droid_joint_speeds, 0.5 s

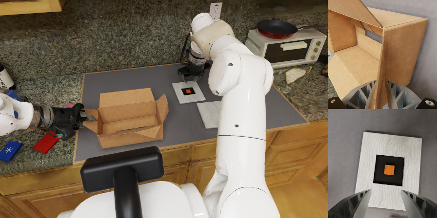R joints 37 -73 -82 -46 136 59 26, 625 -303 155, 32 2 -95, 12 -99 2, 40. L joints -32 -15 31 -109 10 -41 -27, 456 125 163, 36 -68 -64, -4 67 -74, 9. Camera -118 -31 735, 71 -14 -69, -19 -98 0

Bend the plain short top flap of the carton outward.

[-0.11, -0.12, -0.31, 0.16, 0.41, 0.00, -0.02, 0.53, 0.00, 0.00, 0.00, 0.00, 0.00, 0.00, 0.00, 0.91]
